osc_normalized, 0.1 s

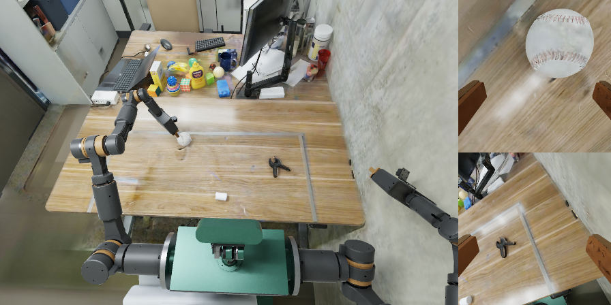R 263 -488 373, 77 0 -64, -33 -85 -40, 72. L 618 315 104, 4 -22 -98, -71 -70 13, 72. Camera -95 -14 1099, 51 3 -86, 4 -100 -2

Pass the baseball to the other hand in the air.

[0.000, 0.000, 0.000, 0.000, 0.000, 0.000, -1.00, -0.001, -0.068, -0.021, 0.092, 0.005, -0.041, -1.00]
